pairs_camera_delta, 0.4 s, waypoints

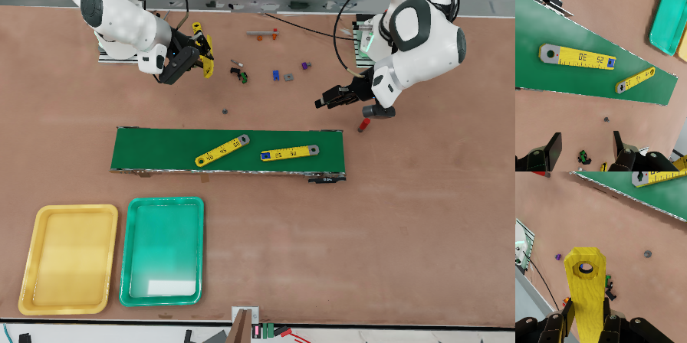R -154 -328 909, 50 0 87, -74 52 43, 34. L 193 -195 896, -66 21 72, -72 10 -69, 59. Camera 1036, 1 -32 -95

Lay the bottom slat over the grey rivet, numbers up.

R: position x=+47 y=+13 z=-7 rotation rx=-21.0 ry=+11.0 rz=-19.6 grip=-34 | L: position x=-41 y=-54 z=-12 rotation rx=+20.8 ry=-16.3 rz=-15.8 grip=+1
